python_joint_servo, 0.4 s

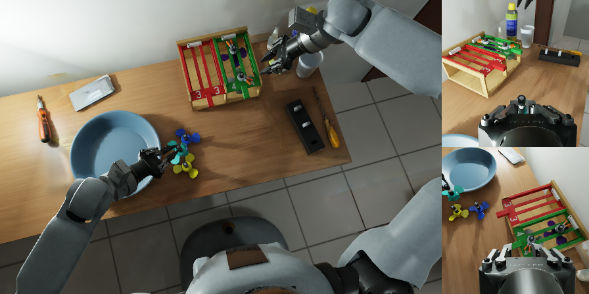R joints -119 -51 68 83 78 -22 -50, 563 -166 267, 15 48 -86, 95 -30 0, 36. L joints 82 -21 -28 -126 -48 32 26, 397 122 173, 43 -70 -57, -85 -53 0, 15. Camera 160 34 1109, 22 -4 -97, -19 -98 0
right.servo_j([-2.083, -0.898, 1.184, 1.444, 1.357, -0.375, -0.875])
right.gripper.move(0.036)
left.servo_j([1.433, -0.375, -0.482, -2.198, -0.846, 0.557, 0.451])
left.gripper.move(0.015)

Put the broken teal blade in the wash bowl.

left.servo_j([1.928, -0.440, -0.924, -2.168, -0.904, 0.484, 0.299])
left.gripper.move(0.000)
